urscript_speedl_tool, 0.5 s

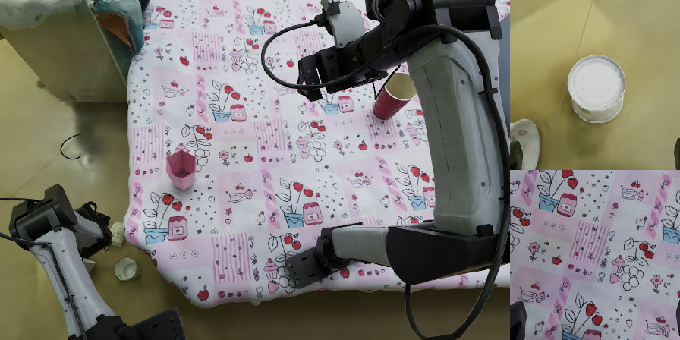R 160 398 365, -20 88 42, 91 1 41, 98. L -496 1041 212, -60 78 18, 29 1 96, 98. Camera 1161, 8 91 41, 100 -8 0

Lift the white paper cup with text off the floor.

speedl(in_tool([0.000, 0.000, 0.000, 0.00, 0.00, 0.00]), a=5) # right
rq_move(0) # right
speedl(in_tool([0.006, -0.002, 0.108, -0.02, 0.03, -0.02]), a=5) # left
rq_move(17) # left
